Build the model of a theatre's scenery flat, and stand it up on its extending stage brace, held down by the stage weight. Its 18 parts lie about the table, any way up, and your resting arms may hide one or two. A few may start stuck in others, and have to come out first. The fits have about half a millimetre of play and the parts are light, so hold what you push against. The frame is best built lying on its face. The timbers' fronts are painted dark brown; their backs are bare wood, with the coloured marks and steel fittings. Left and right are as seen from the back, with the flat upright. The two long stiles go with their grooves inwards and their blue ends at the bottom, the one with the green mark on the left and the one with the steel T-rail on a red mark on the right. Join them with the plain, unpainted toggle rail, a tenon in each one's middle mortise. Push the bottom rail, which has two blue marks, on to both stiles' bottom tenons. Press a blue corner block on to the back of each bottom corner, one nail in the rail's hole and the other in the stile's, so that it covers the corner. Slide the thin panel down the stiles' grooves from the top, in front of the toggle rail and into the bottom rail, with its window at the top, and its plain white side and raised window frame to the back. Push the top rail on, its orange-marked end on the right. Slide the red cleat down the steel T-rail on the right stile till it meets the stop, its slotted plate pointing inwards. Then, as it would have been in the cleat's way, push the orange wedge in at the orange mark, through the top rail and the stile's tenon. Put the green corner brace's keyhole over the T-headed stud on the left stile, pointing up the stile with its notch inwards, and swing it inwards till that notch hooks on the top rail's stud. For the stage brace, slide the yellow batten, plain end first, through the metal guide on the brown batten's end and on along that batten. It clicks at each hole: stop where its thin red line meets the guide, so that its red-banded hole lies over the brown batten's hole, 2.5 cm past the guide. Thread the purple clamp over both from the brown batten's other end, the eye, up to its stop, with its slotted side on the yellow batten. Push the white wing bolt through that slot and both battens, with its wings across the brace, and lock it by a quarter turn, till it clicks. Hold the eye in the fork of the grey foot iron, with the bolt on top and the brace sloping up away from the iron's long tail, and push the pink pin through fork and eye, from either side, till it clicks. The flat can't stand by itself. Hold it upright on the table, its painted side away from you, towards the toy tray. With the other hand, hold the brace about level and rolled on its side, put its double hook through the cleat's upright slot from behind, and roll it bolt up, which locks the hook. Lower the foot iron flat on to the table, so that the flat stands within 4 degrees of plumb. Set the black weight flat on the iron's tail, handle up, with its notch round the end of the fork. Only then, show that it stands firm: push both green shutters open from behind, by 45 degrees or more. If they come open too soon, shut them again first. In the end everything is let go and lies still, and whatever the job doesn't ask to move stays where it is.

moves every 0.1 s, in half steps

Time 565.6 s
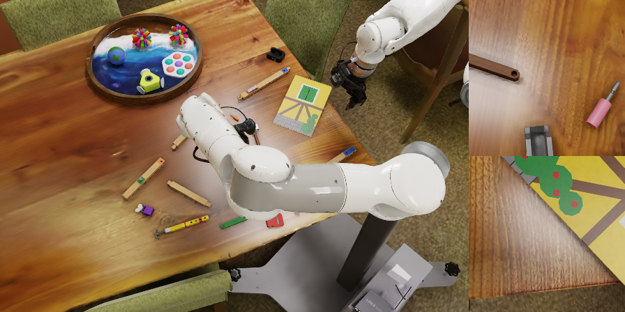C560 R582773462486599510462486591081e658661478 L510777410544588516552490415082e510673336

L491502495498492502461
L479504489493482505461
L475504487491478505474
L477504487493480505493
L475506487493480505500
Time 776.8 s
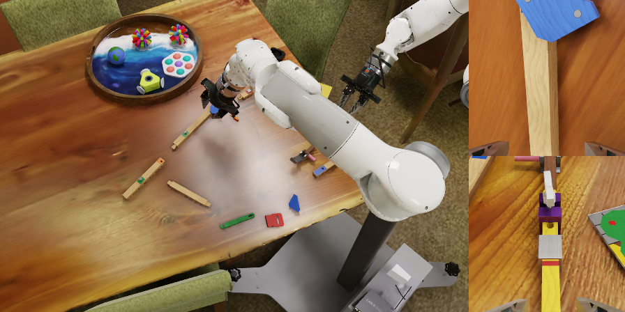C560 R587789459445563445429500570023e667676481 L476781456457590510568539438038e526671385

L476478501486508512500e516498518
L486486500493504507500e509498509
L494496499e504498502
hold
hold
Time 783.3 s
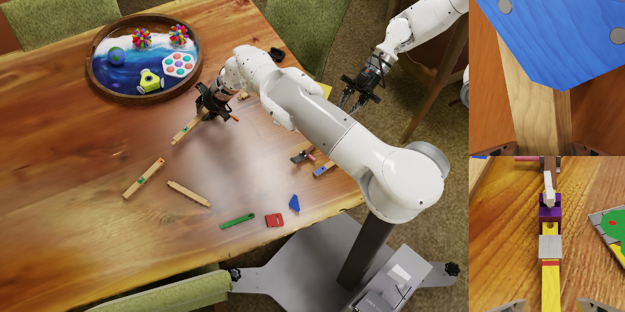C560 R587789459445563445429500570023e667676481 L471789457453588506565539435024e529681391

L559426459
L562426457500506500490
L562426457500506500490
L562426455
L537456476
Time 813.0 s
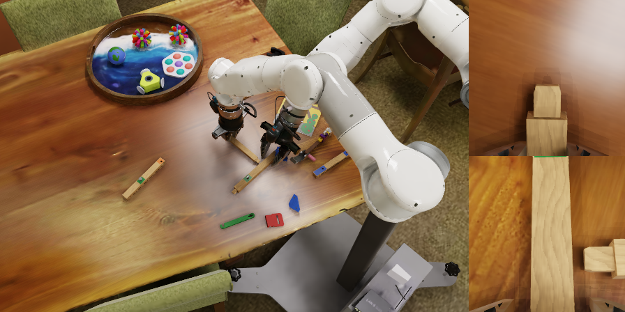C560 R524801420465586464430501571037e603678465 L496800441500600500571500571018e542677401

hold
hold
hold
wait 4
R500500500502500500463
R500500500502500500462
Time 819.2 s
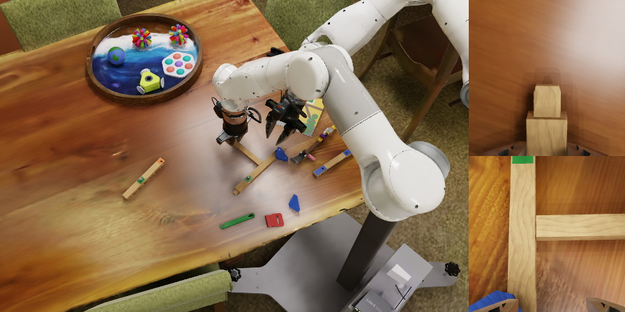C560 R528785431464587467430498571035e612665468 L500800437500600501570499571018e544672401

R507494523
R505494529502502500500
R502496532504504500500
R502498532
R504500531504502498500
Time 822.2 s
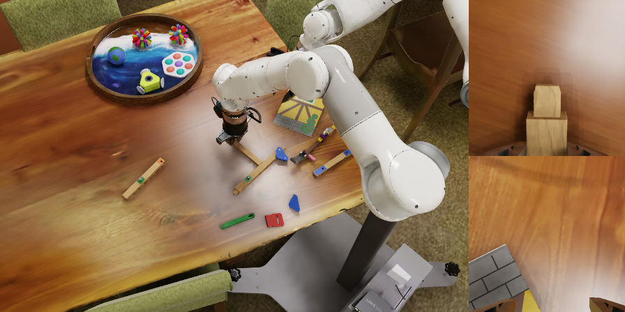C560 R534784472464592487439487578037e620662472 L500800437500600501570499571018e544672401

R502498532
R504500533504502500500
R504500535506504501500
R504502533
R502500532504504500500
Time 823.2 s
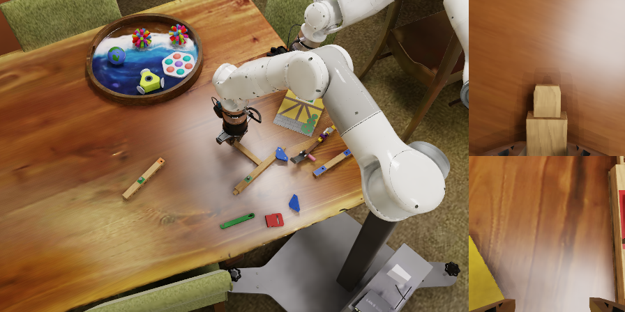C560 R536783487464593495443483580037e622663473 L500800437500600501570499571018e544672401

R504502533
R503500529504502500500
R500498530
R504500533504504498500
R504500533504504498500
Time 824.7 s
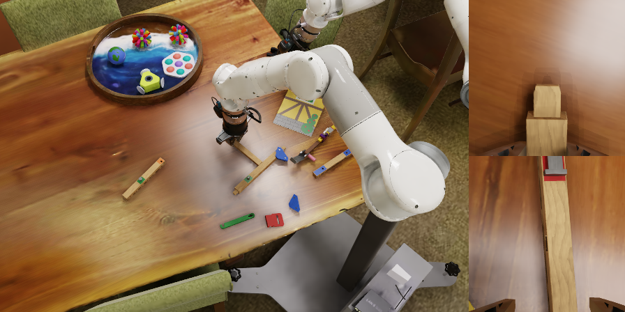C560 R538780505465594504447477582037e623664474 L500800437500600501570499571018e544672401

R503484527504502500500
R502490518
R501496510
hold
hold
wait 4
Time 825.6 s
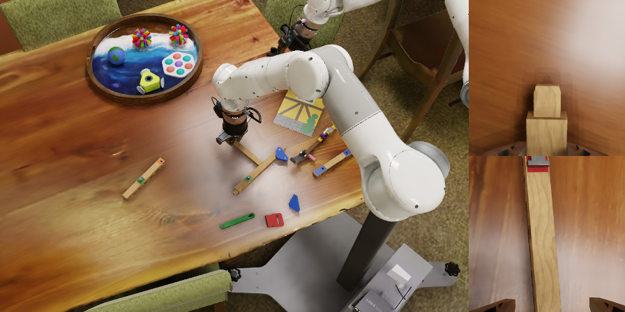C560 R539779508465593505448476582037e623663474 L500800437500600501570499571018e544672401

hold
R498510500500500500496
R494520501
R492526501
R490526501
R490526499
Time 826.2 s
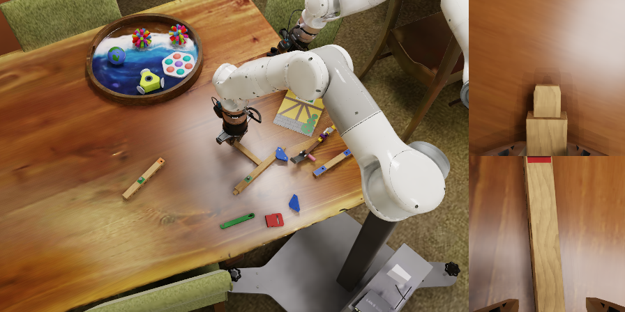C560 R538785508465594506448476582033e621667474 L500800437500600501570499571018e544672401

R488526499
R488524499
R490520499
R492514499
R490512499
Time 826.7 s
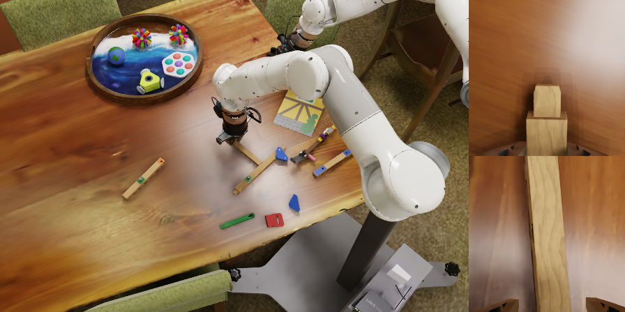C560 R537790509465594506448476582033e619671474 L500800437500600501570499571018e544672401

R490514497
R490514497
R492508497
R492504497
R492506497
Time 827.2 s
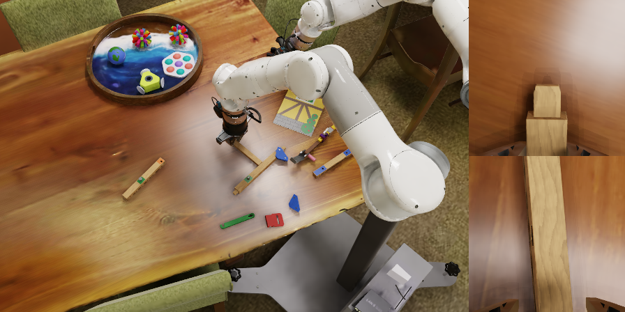C560 R536793509465594506448476582033e617674474 L500800437500600501570499571018e544672401

R492508497
R492506497500498500500
R490504497
R492504497
R494506497
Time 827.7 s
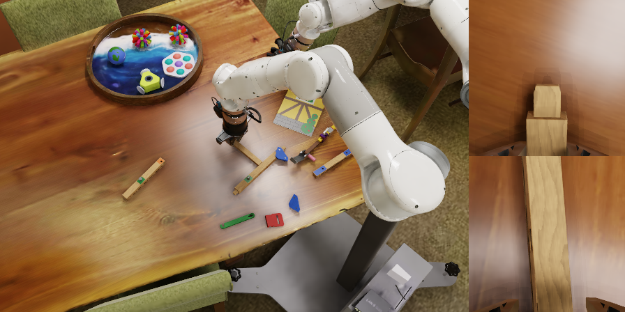C560 R536795509466594506447476582033e616675474 L500800437500600501570499571018e544672401

R494504497
R494504497
R494504497
R495506495
R493506495
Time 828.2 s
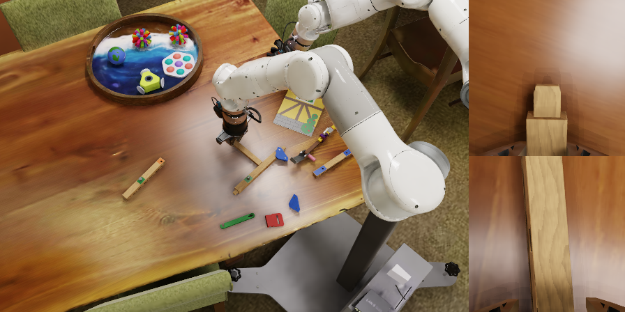C560 R535797509466594506447476582033e616677474 L500800437500600501570499571018e544672401

R493502495
R494502497
R494502497
R494502497
R493502495
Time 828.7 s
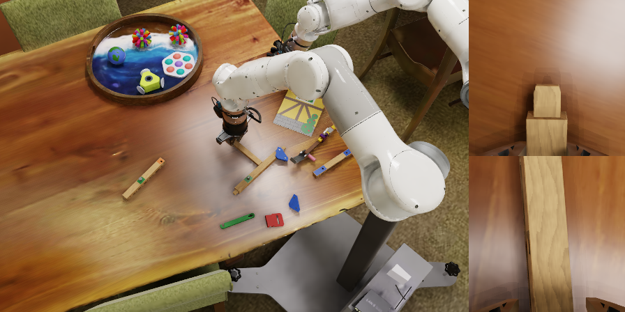C560 R535798509466594506447476581033e615678474 L500800437500600501570499571018e544672401

R493504495
R493504495
R494502497
R495502495
R495502495
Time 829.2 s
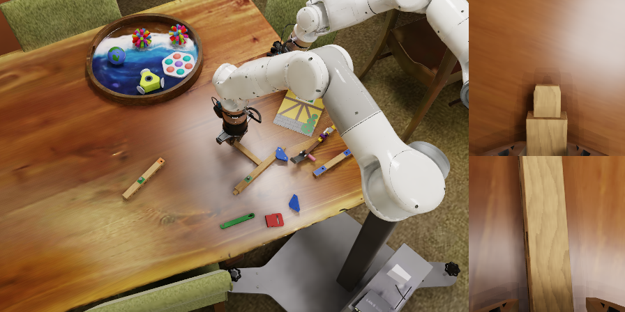C560 R534799509466594506447476581033e614679473 L500800437500600501570499571018e544672401

R493502495
R492502497
R493504495
R495502495
R495500495
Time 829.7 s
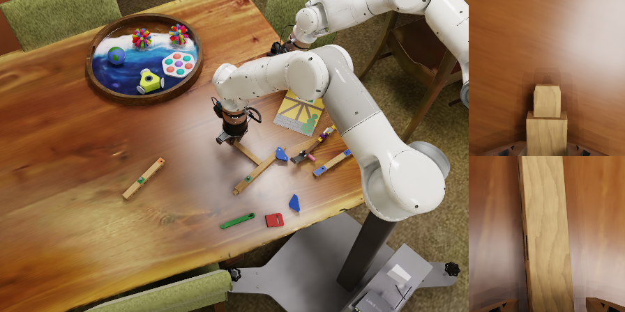C560 R534800509466594506447476581033e614680473 L500800437500600501570499571018e544672401

R495498495
R497498496
R497498494
R497498494
R497498496
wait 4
R500502500
hold
R500504502
R500504502
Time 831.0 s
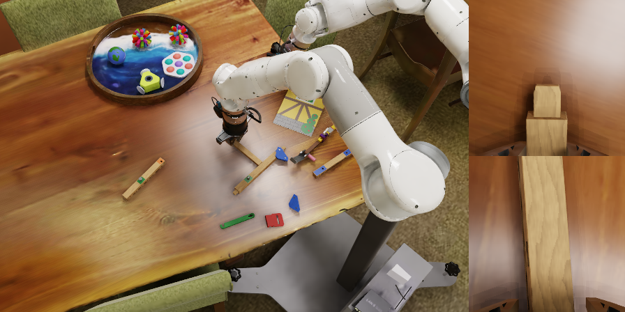C560 R533800509465594505447476581033e614680473 L500800437500600501570499571018e544672401

hold
R500504500
R500504500
R500504500
R498504502
R498504502
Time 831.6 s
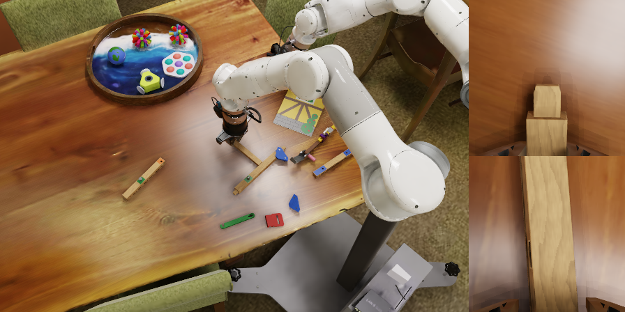C560 R533801509465594505447476581033e613681473 L500800437500600501570499571018e544672401

R500504502
R500504502
R500500500
R500500500
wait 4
R502500500
R504500498
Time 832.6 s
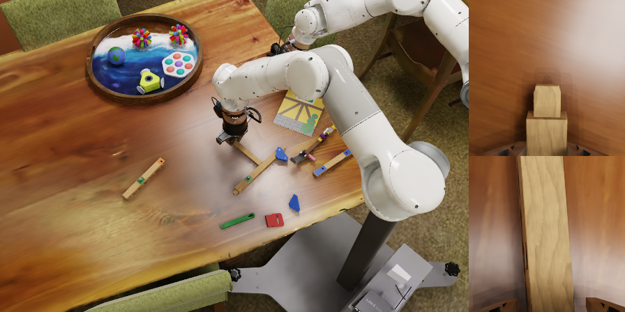C560 R533801509465594505447476581033e613681473 L500800437500600501570499571018e544672401

R504500498
hold
hold
hold
R502500502500500502466
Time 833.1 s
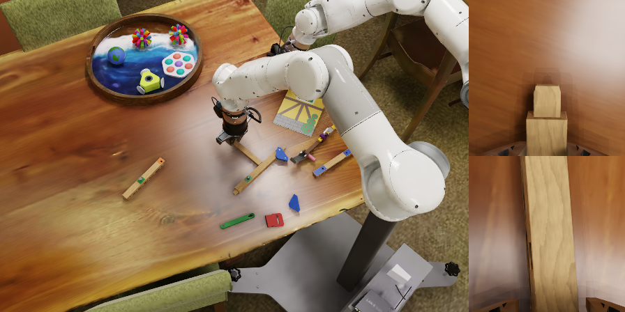C560 R533801508465594505447476581027e613681473 L500800437500600501570499571018e544672401

R502500502500500502466
R500500500500500500478
R500500500500500500478
R500500500500500500478
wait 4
L500500500502500502514
L500500500502500502513
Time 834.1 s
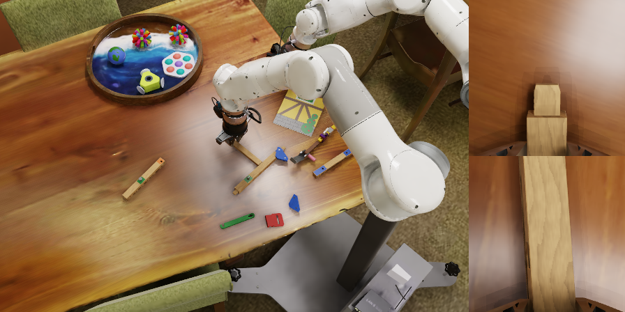C560 R533801509465593505447476582022e614681473 L499800437499600501570500571024e544672401

L502500500500500500511
hold
hold
hold
hold
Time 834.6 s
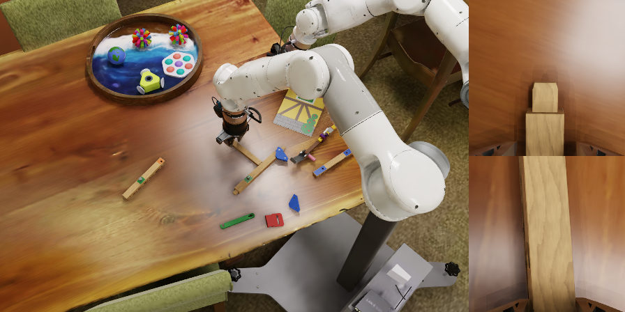C560 R533801509465593505447476582022e614681473 L499800437499600501570499571030e544672401

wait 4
R497472496 L502468500
R493442491 L502436500
R488450486500498502490 L498436504502492500500
R487478478 L502462496502482500500
R489492474 L503472490502478502500
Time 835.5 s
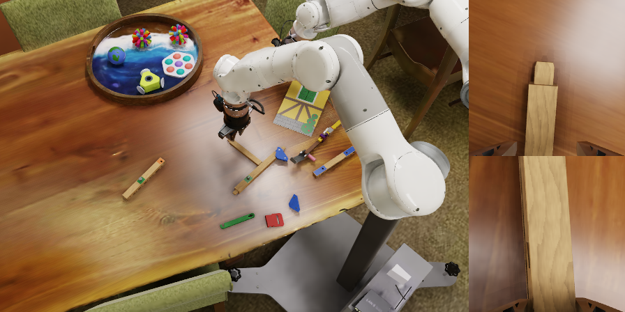C560 R532793506465593505447476581022e615675473 L501790437500600502564498577030e547663400

R488490484 L499478494502486502500e494470483
R486492484 L499488494502480502506e486474480
R484494480500498500490 L508496497506468503506
R479492473 L511496495506464503500
R479492473 L509498489504462502500e494476483
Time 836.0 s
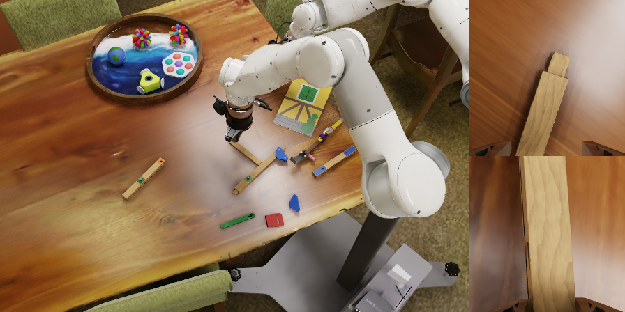C560 R529791502465593505446476581022e614673472 L501788435496600505542498591036e548658397

R481494476500496500490 L503498488506462503500e487476478
R481494474 L513498493508464499500
R481494476 L511498493506464501500
R481494474 L507496491506462501500
R481494474 L509496493506464501500e490480481
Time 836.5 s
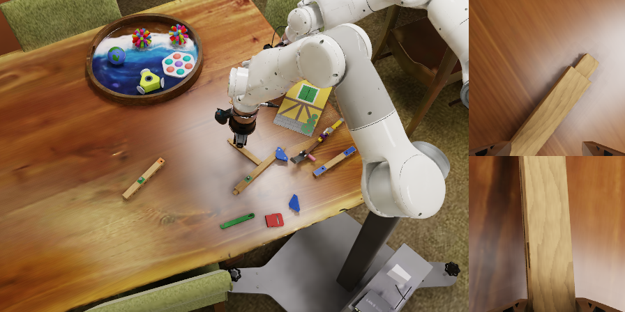C560 R525790496465594504445476580022e611672470 L503788433492599508508492599036e547653394

R481494474500496500490 L509498491506464501500e487480478
R479496475 L513498495508462499500
R481496476 L511498493508464499500
R481496476 L509498493508464499500
R481498474500498502490 L509498493510464499500
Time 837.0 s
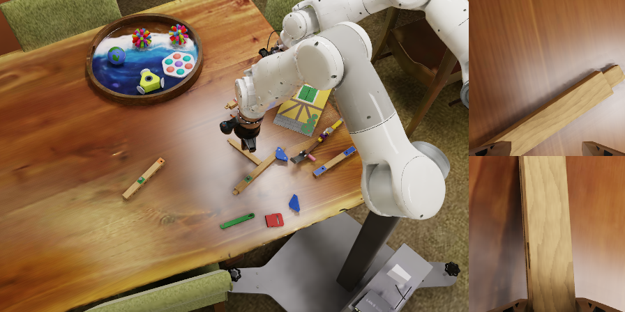C560 R521789490465594503444476579022e609672468 L505788431488599511474486596036e545649390

R481498474 L509498495510464499500
R483498474500498500490 L509498493510464499500
R481500474 L509496495510464499500
R481500474500496500490 L509496495510464497500
R481500476 L508498497510464497500
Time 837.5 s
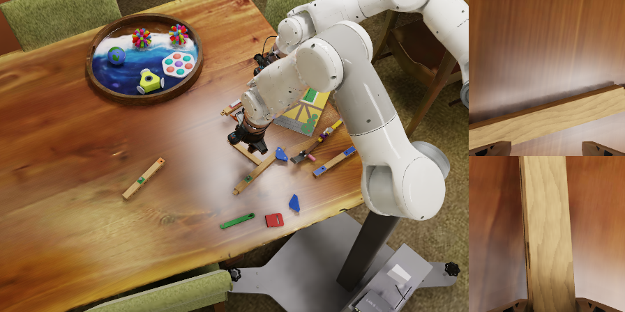C560 R517789484465594503442476578022e606672466 L507788429485598515443479580036e544646387

R481498476 L509498495510464499500
R481500474 L509498495512464499500
R481500476 L509496495512464497500
R481500476500498500490 L509496495510464497500
R481500478 L506496497512464497500
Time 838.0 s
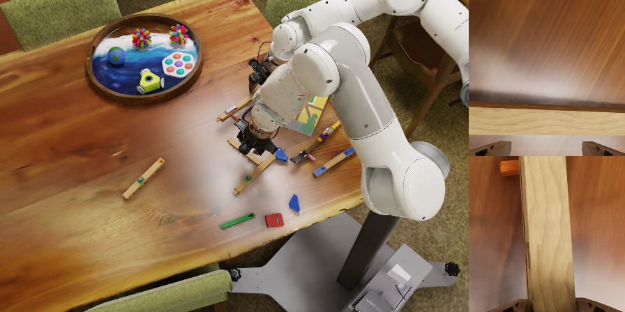C560 R513790479465594502441476577022e603673464 L509788427481596519420474554036e542644383

R481500476500498500490 L509498495512464497500e479496475
R483502474 L507498493513464495500
R481502476500498502490 L510498497515466496500
R481502476 L507498495512464497500
R481502476500498500490 L509498495513464495500
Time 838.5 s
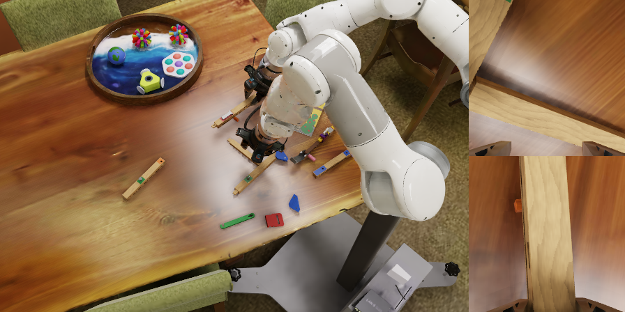C560 R509790473465594502440476577022e600674461 L511788425477595522406472521036e537644378

R481502476 L507498495513466495500
R483502476500498500490 L506498497511472495500
R483502476 L506500497510478497500
R481504476500498502490 L504500497510480497500
R481504476 L507500495508478497500
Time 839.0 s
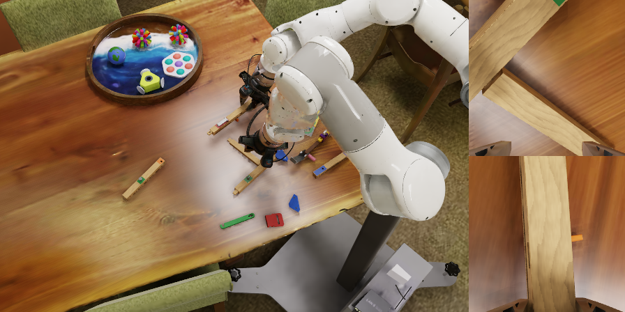C560 R506791467465594501439476576022e597676459 L513788423474593525403475496036e533645374

R481506476500498500490 L504498497508478497500
R481504476 L506500497508480497500
R483506476 L504500497508480497500
R483506476500498500490 L504500497509480495500
R481508476 L504500497508480497500
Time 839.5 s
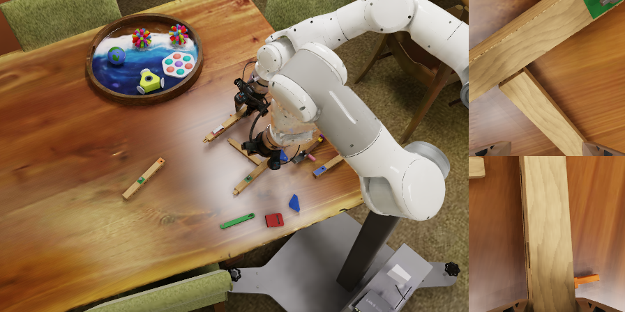C560 R502793462465594501438476575022e594679455 L514788422473592527405479476036e530646371

R483506478 L504500497508478497500
R485506478498498500490 L506500497509480495500
R485506478 L502500496508482497500
R488504484 L500500496504488498500
R490496487 L502500496504488498500
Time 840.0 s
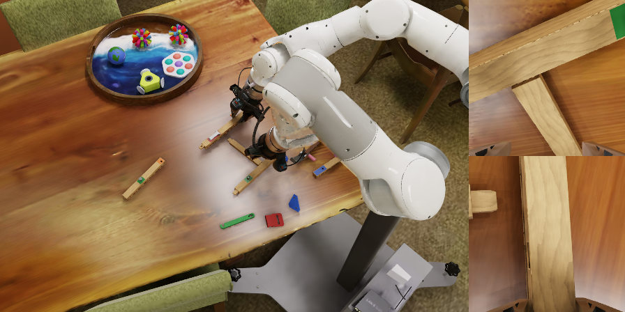C560 R499795457465594500437477574022e592681453 L515789421471591528410484460036e528648369

R490490487500498502490 L500498498506486499500
R488488484 L502500496506488497500
R491492489 L500500500504492498500
R493492489 L500500498502492498500
R491492489 L500498500504492498500
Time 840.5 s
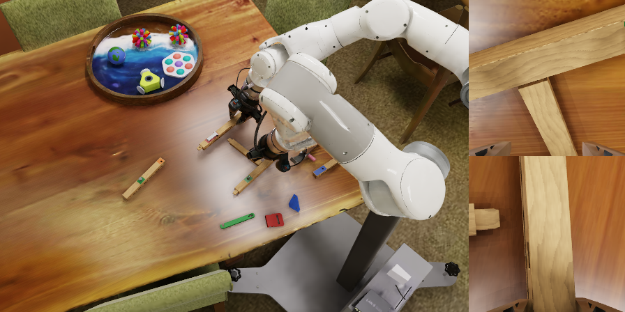C560 R497793456465594500437476574022e591681452 L516789421470591529413487452036e526649368

R492490487 L500498498504490498500
R492492487 L500500498504492498500
R493492491 L500500500504494498500
R493494489500498500490 L500500498502494500500
R495492493 L500500498502492500500
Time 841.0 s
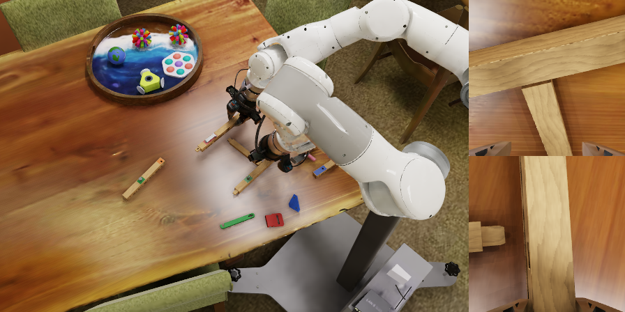C560 R496792453465594499436476573022e590680451 L516789421469590530417490446036e525650367

R495492493 L500500500502494498500
R495494493 L498500498502494498500
R495496491e502508504
R495494493e502508504 L500498500502496500500
R495496493 L500498500504496500500
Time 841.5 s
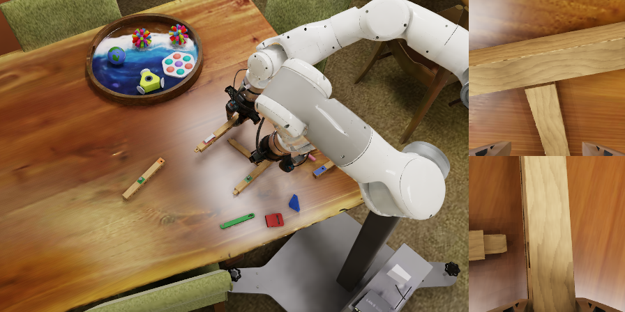C560 R495791452465594500436476573022e591681451 L517789421469590530419492442036e524650366

R495496495 L500500498502496500500
R495496493 L498500498502496500500
R497496494
R497498496 L500500498504492498500
R498498498 L502500496506486497500
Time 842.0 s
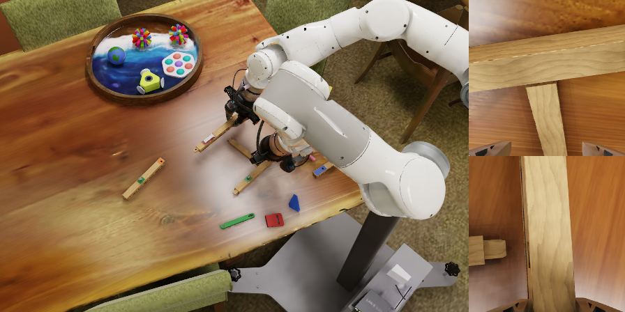C560 R495790452465594500436476573022e590681451 L517788420468589531422494438036e524651366

L505500495506484497500
L504500497506484497500
L504502497506484497500
L504500497506486497500
L502500498504494498500
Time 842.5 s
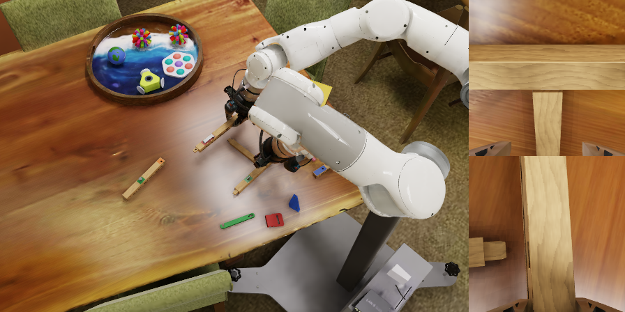C560 R494790452465593500436476573022e590681451 L518789419467589532429499429036e521653364

hold
hold
hold
hold
R500510498 L498512500
R500520498 L496520502
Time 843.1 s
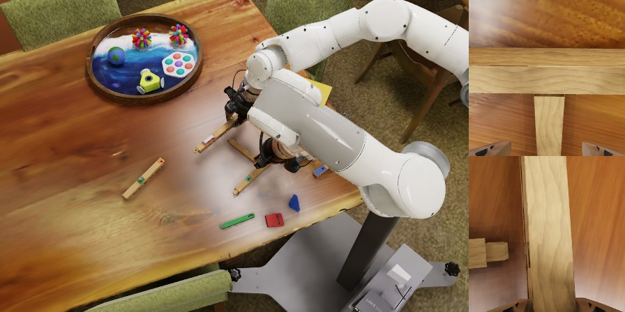C560 R495791451465594499436476573022e590681450 L518790419467589532430500429036e521654364

R498516500 L496514502
R497508506 L494512503500498500500
R497504506 L493516505
R500506504 L493516505
R500506502 L495512505
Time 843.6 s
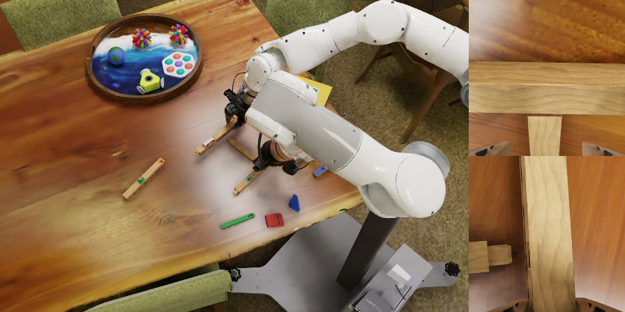C560 R494793451465594499436476573022e590683450 L517794420467589532430500428036e520658367

R500506504 L495512505
R500508504502498500490 L495508505
R500508504 L496506503
R500508502 L496506503
R500508502 L496506503
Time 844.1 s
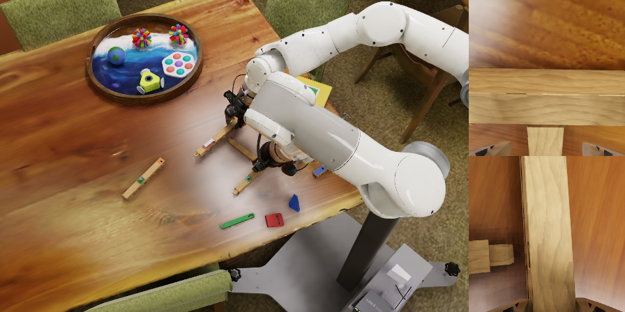C560 R494795451465594499435476572022e589684450 L516796420467589532430500428036e520660368

R498508504 L496504503
R497508506 L496504503
R500508504e503514506 L496506503
R500508502e503514506 L496506503
R498506500 L496506503
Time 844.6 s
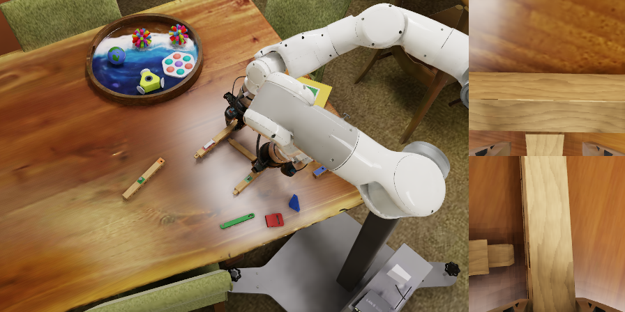C560 R494797451465594500435476572022e589686450 L516798420467589532430500428036e519661369

R498506502 L496506503
R500506502 L496506503
R500508502 L496504503
R500508502 L495504505
R500508502 L495506505
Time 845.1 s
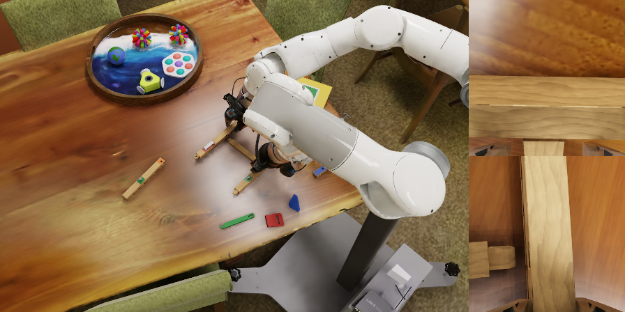C560 R494798450465594499435476572022e589688450 L515799421467589532430500428036e519662369

R500504504 L498504504
R500504504 L498502504
R500506504 L495502505
R500506504 L495502505
R500506504 L498502504
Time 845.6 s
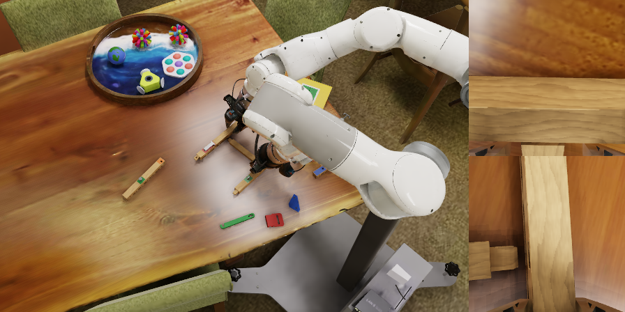C560 R494799450465594499435476572022e589688450 L515800421467589532431500428036e519663370

R500504504 L498504504
R500506504 L498504504
R497504506e503512504 L498502504
R500502504 L498504504
L495504505
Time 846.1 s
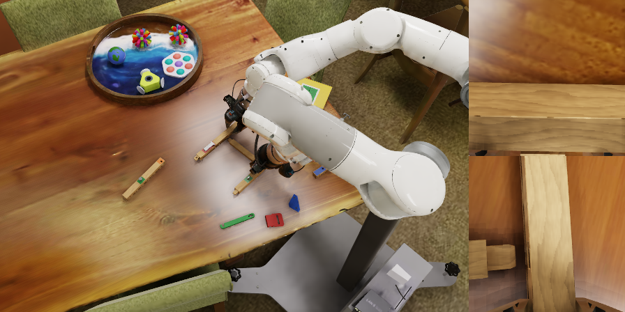C560 R494800451465594500435476572022e590690450 L515801421467589532430500428036e519664370

L495502505
L497502506
L498504504
L498502504
L498500504
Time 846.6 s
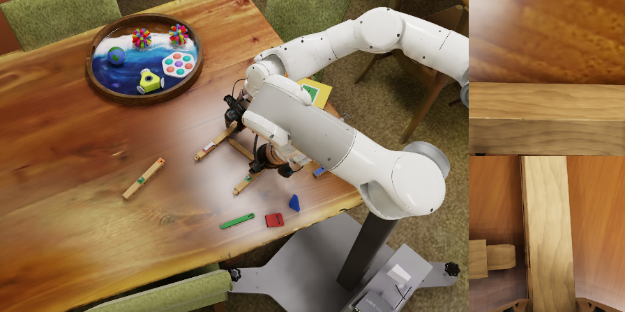C560 R494800451465594500435476572022e590690450 L514802422467589532430500428036e519665371

hold
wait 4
L502498500500500498465
L502498500500500498465
L498498500500498500478
L498500500500498500483
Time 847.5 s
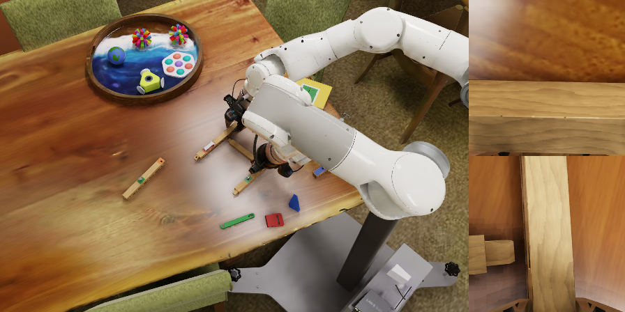C560 R494800451465594500435476572022e590690450 L514802422467589532431500428018e519665370

L500500500500500500483
L500500502500500500483
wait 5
R500502500
hold
R500504500
hold
R498504502
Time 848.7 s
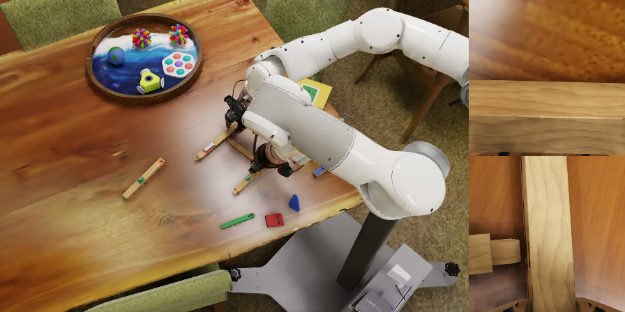C560 R494800451465594500435476572022e590690450 L514802422467589532431500428018e519665370

R498502502
R500504500
R500504500
R500506500
R502504500
